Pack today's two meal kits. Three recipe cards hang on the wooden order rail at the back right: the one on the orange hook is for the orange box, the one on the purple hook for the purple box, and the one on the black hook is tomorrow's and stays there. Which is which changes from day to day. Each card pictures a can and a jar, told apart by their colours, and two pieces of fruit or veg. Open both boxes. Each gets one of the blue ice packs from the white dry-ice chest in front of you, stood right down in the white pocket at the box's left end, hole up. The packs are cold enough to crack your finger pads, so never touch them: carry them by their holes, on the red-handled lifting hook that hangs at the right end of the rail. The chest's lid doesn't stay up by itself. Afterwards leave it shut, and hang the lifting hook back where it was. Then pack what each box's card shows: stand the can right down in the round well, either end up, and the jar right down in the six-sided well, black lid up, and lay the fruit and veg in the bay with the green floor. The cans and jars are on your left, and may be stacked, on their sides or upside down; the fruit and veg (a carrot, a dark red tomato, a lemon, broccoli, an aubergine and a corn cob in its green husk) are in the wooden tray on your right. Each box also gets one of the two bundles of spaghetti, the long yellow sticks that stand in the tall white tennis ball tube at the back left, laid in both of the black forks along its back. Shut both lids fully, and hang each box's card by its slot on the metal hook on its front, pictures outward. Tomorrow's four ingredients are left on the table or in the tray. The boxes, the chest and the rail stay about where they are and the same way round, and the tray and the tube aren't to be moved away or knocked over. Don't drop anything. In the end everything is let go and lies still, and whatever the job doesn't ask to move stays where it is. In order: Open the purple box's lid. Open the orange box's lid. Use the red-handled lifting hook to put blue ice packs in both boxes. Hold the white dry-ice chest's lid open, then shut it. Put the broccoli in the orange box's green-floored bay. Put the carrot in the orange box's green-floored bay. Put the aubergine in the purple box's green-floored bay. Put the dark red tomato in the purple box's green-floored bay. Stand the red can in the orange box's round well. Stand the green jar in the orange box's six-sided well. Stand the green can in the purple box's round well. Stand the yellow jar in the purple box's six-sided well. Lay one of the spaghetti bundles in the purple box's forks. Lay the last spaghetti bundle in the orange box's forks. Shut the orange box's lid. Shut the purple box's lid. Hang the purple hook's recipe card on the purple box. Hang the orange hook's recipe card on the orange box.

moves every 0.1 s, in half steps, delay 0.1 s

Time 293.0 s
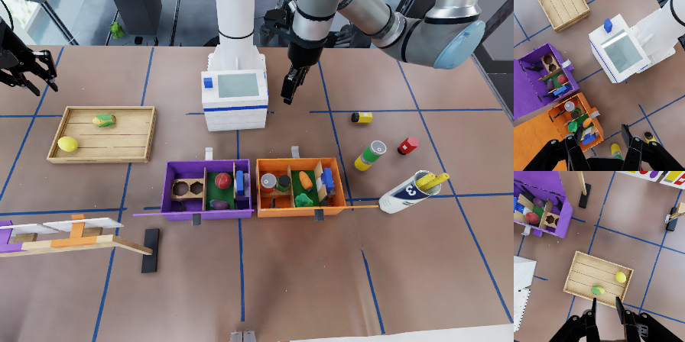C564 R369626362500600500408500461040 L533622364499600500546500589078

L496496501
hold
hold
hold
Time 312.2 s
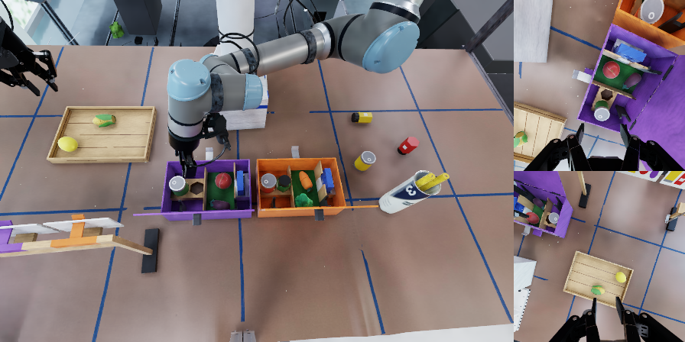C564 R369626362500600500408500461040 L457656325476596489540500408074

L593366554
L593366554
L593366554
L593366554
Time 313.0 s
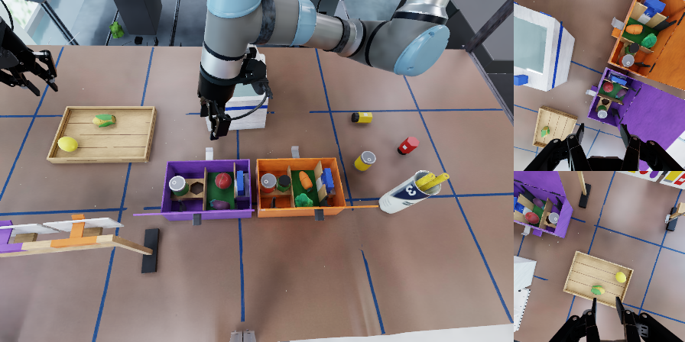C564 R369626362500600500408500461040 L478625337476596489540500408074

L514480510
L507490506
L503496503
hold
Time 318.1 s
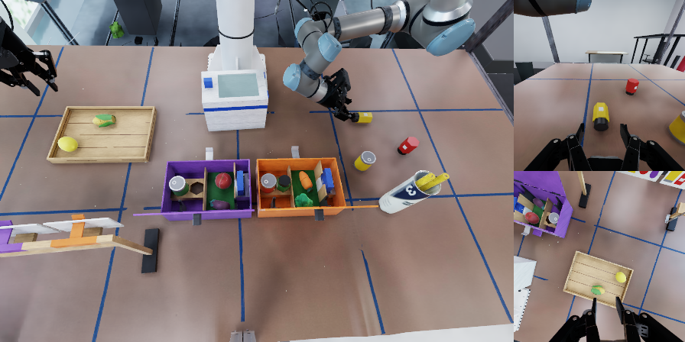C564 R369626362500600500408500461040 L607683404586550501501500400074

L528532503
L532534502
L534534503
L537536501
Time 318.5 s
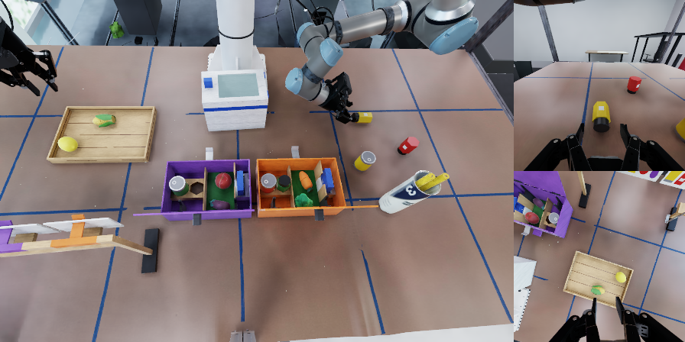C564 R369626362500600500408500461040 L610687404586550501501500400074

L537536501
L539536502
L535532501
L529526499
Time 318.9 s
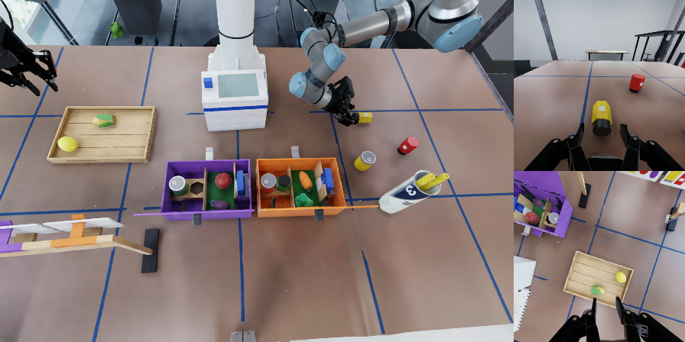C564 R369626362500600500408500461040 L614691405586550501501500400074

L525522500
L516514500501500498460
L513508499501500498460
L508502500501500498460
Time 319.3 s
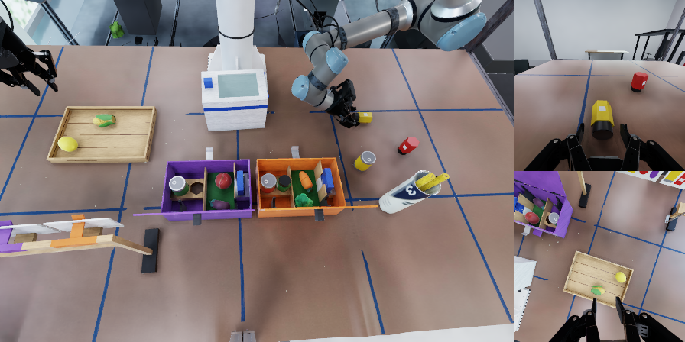C564 R369626362500600500408500461040 L617694405586550501501500400074

L506500500
L504498499500500500460
L504498499500500500460
L504498499500500500460
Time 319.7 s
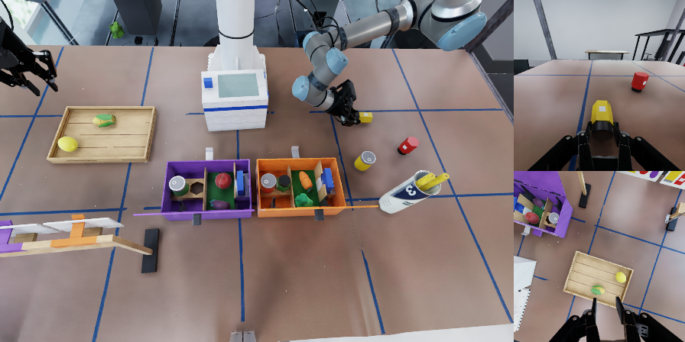C564 R369626362500600500408500461040 L617694405587550501501500400047

L502496499500500500460
L501478498500500500460
L501462498
L500440500
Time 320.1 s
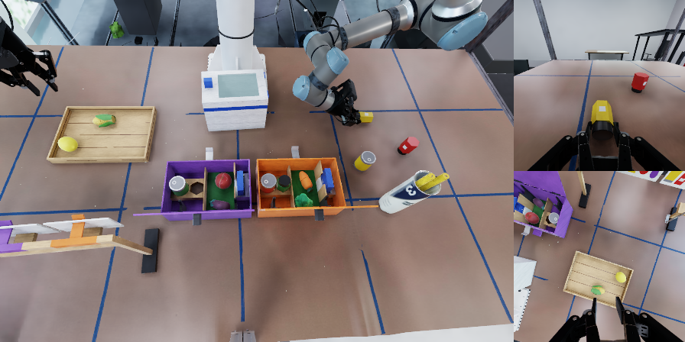C564 R369626362500600500408500461040 L618694405587550501501500400047

L500424500
L500428500
L500438500
L500458500
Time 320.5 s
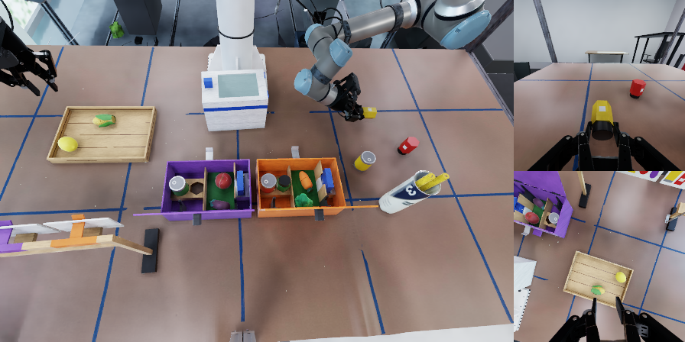C564 R369626362500600500408500461040 L618686405587550501501500400047

L500474500
L500486500
L500492500
hold
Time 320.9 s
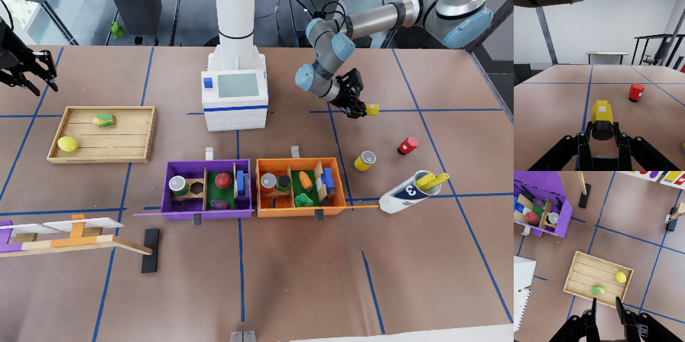C564 R369626362500600500408500461040 L618682405587550501501500400047

hold
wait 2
L470508490500498508490
L389518465494492531490
L268518424488484567490
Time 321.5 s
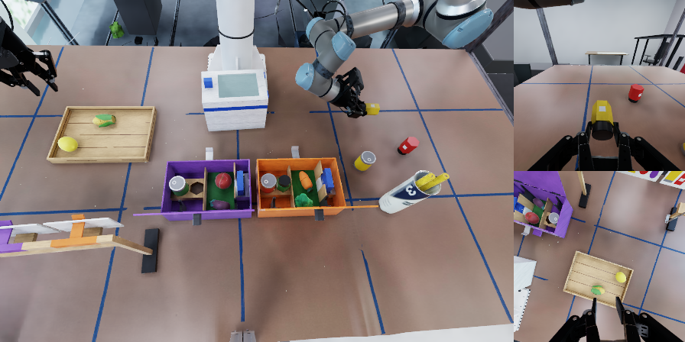C564 R369626362500600500408500461040 L617681404586551501501500400047

L281516430488486563490
L176486387484484591490
L243480409487488571490
L304478429490492553490
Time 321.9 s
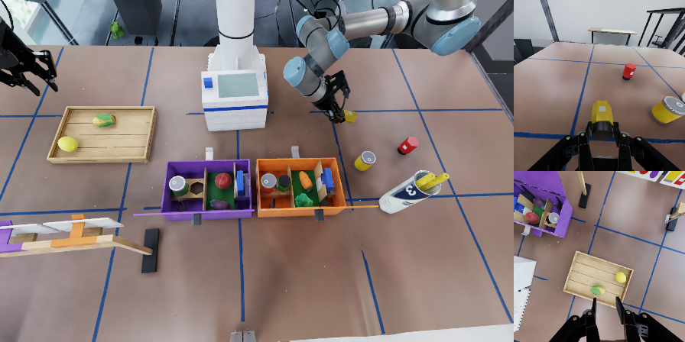C564 R369626362500600500408500461040 L590683395569572503508496400047

L225432396486494575490
L282440418490496560490
L180374378485498587490
L244390403488500569490
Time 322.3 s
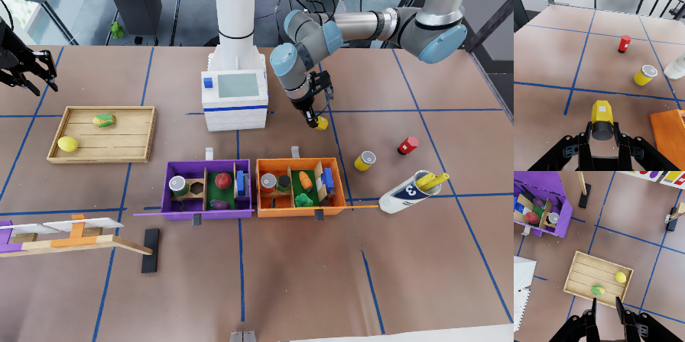C564 R369626362500600500408500461040 L561678385547588500513494401047

L306410426490500553490
L266360413487504565490
L325388435491504549490
L287344423488508563490
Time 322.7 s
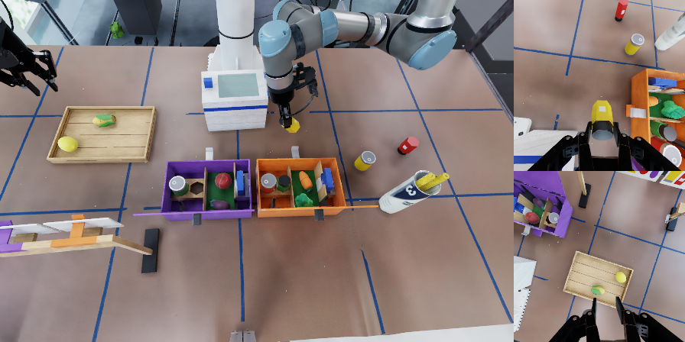C564 R369626362500600500408500461040 L532665374521598496514493401047

L339376443490506547490
L356380450491506543490
L403416468492504529490
L437444479495504517490
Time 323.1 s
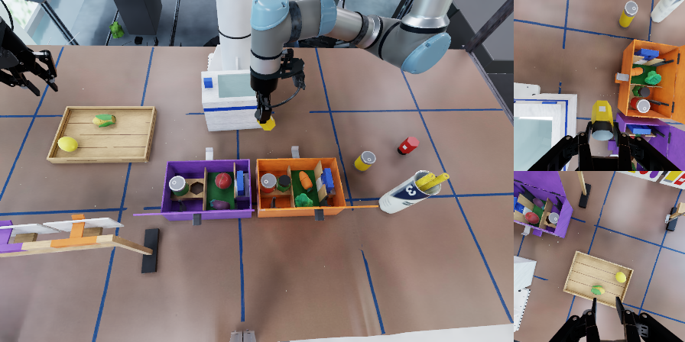C564 R369626362500600500408500461040 L511649366500600491514491401047

L464468488497502510490
L481484495
L490492497
L494496498
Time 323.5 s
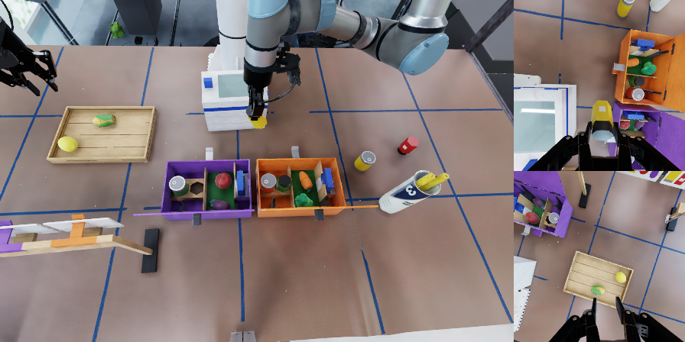C564 R369626362500600500408500461040 L506644364495599490513490401047

L496498499
hold
hold
hold
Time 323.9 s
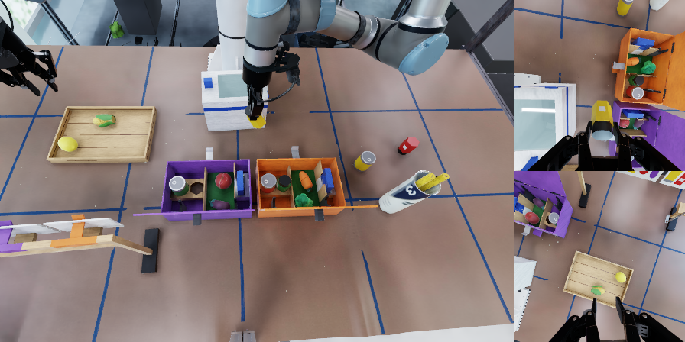C564 R369626362500600500408500461040 L505644364494599490513490401047

L495504497
L476510481498502506490
L448520461497502510490
L415530436495504517490
L387540412494506523490
L363548393492508529490
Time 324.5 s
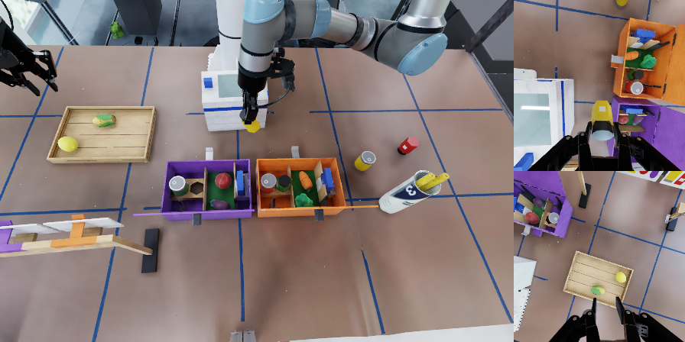C564 R369626362500600500408500461040 L500646360490599489513490401047

L350552378491510535490
L345552368490510537490
L348548365490512539490
L358544365488512538490
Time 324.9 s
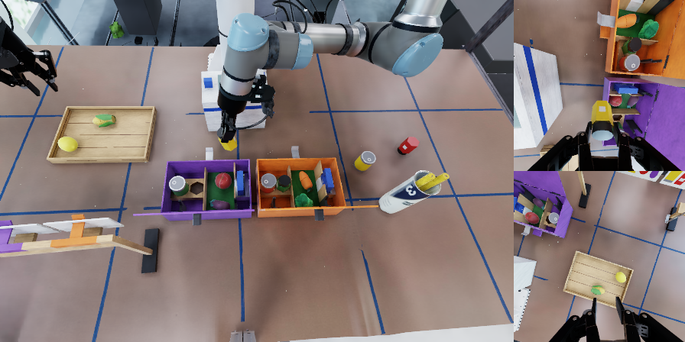C564 R369626362500600500408500461040 L482652346476596486510488401047

L374536374488514538490
L392530385489512534490
L412522402490512530490
L432516420491510525490
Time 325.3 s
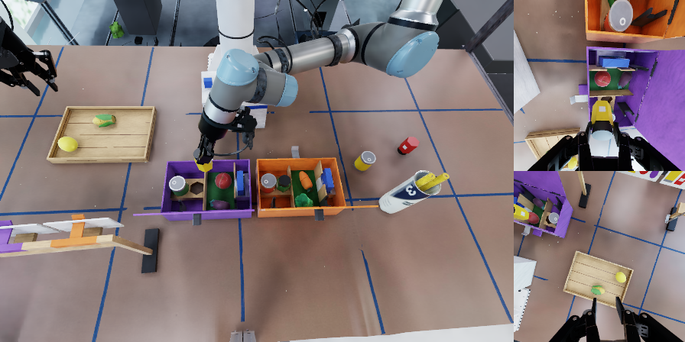C564 R369626362500600500408500461040 L466657331461591483507485401047

L453510442493508519490
L470506463497506512490
L483504479498502508490
L492502490
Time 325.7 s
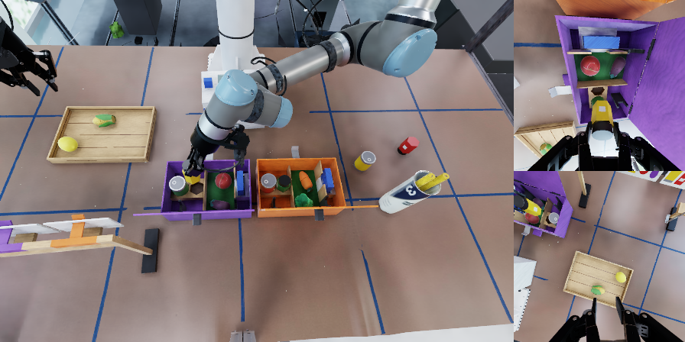C564 R369626362500600500408500461040 L460659323453586482505482402047

L495500495
hold
hold
hold
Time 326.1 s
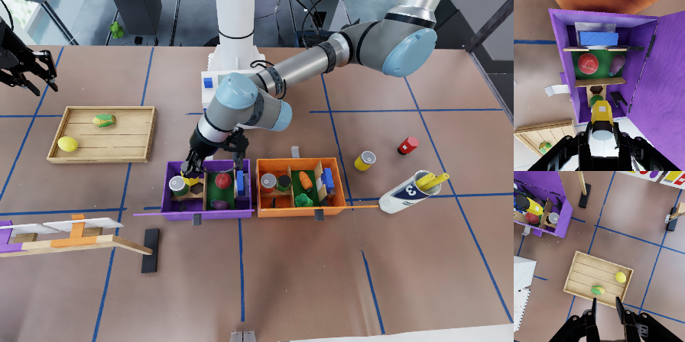C564 R369626362500600500408500461040 L459659322451586482505482402047

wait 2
L501536498
L502602499
L504636501
L502622509
L501588511
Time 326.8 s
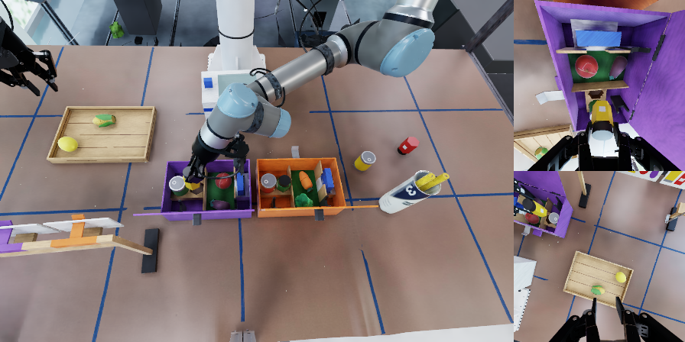C564 R369626362500600500408500461040 L459667321451585482506482402047

L499552510
L498528508
L498514508
L498508506
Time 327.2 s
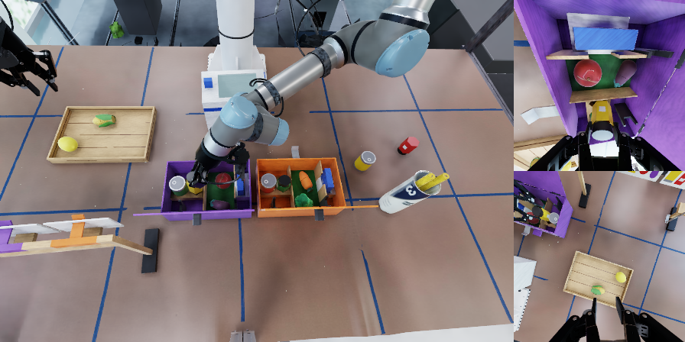C564 R369626362500600500408500461040 L460675321451585482506482402047

L499502504
hold
hold
L500496500
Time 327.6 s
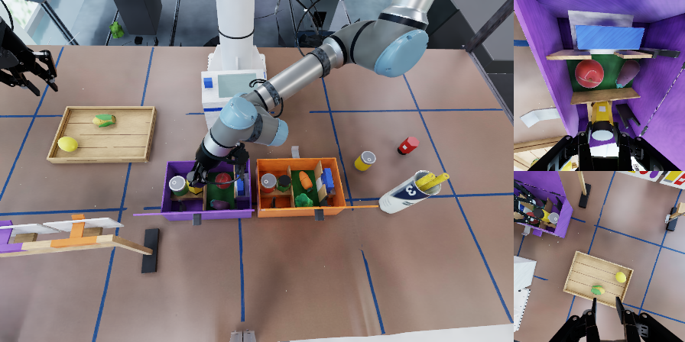C564 R369626362500600500408500461040 L459676322451586482505482402047

L500496500
L500496500
hold
hold
hold
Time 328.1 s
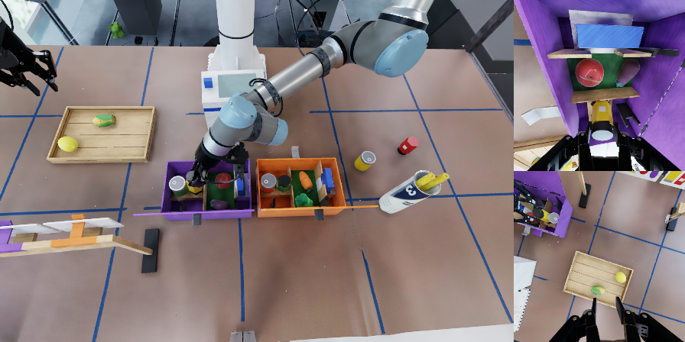C564 R369626362500600500408500461040 L459676322451585482505482402047

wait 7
L501508498
L501514498
L500514500
L499512504
L496508509
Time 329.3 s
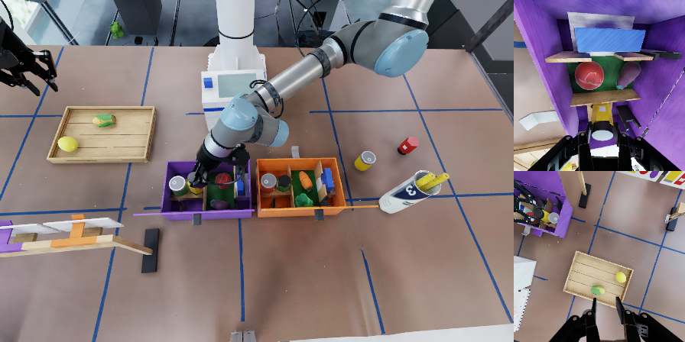C564 R369626362500600500408500461040 L460677322452586482505482402047

L494508509
L494512509504500501490
L495514505510500501490
L496514501514500502490
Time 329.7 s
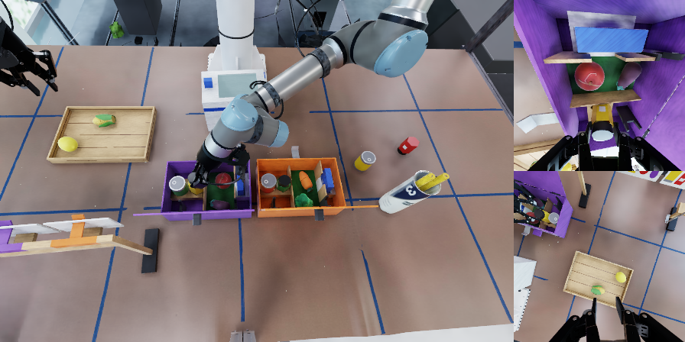C564 R369626362500600500408500461040 L460678322451585482505482402047

L499514498518498501490
L498506493518498501490
L496504493518500501490
L496504493516500502490
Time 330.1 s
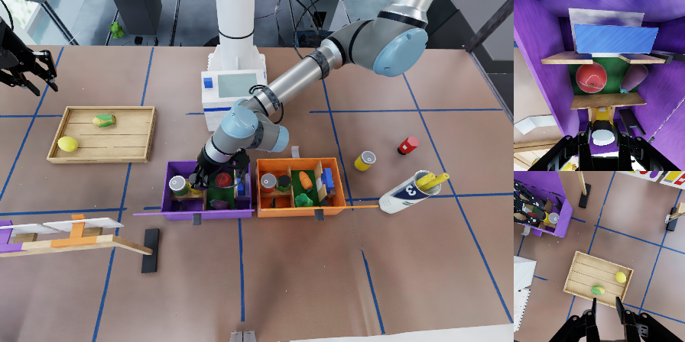C564 R369626362500600500408500461040 L460680322451586488506489401047

L496504493514500502490
L496504493514500502490
L495502495512500501490
L495500495510500501490
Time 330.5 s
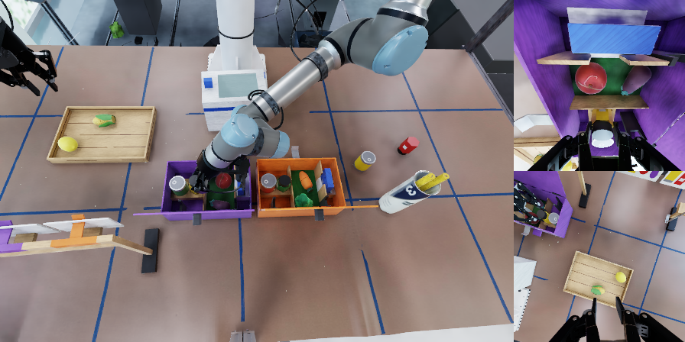C564 R369626362500600500408500461040 L460682321451587493506495400047

L497500497508500500490
L497502497
L496502499
L496504499
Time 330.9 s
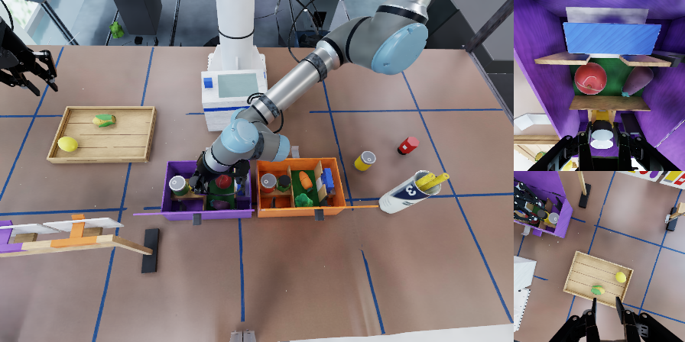C564 R369626362500600500408500461040 L460682321451587496506499400047

L496504499
L496504499
L496504499
L496504499
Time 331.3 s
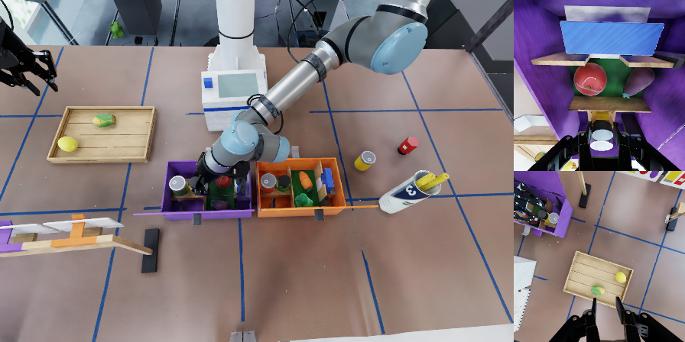C564 R369626362500600500408500461040 L460683321451587497506500400047

L496502499
L496500501
L496500501
L496498501
